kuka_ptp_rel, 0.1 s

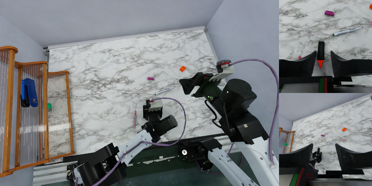R joints 6 51 46 -18 -5 20, 313 -243 246, 89 19 -41, 3 -93 -36, 85. L joints -71 122 71 -5 -54 -50, 265 -81 19, 87 -4 -49, -5 -100 -1, 53. Camera 149 -1 766, 27 -4 -96, -16 -99 0

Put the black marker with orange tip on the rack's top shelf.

L: PTP_REL {A1 0.04, A2 -0.19, A3 -0.20, A4 0.05, A5 0.09, A6 -0.06}
L: GRIP(51.7)
